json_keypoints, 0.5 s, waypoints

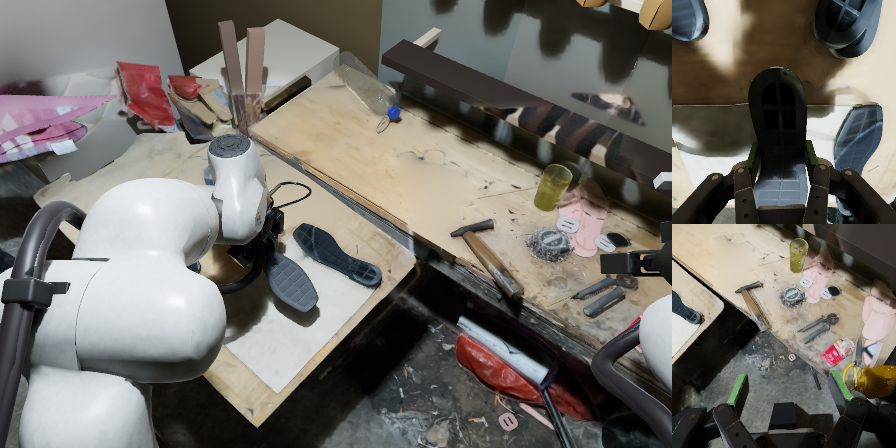R 348 -369 391, 47 -1 -88, -2 -100 0, 86. L 560 220 78, -3 -5 -100, 75 -66 1, 48. Camera -29 80 1087, 55 -1 -83, -3 -100 0
{"right": {"points": [292.1, -367.7, 497.0, 349.3, -316.1, 391.0, 347.3, -421.7, 391.1]}, "left": {"points": [564.0, 226.2, 198.3, 586.0, 198.0, 78.7, 534.4, 242.9, 78.2]}}

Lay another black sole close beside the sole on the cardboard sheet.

{"right": {"points": [292.1, -367.8, 497.1, 349.3, -316.1, 391.0, 347.4, -421.7, 391.1]}, "left": {"points": [539.8, 164.7, 181.3, 548.3, 154.6, 61.1, 526.2, 172.4, 61.5]}}
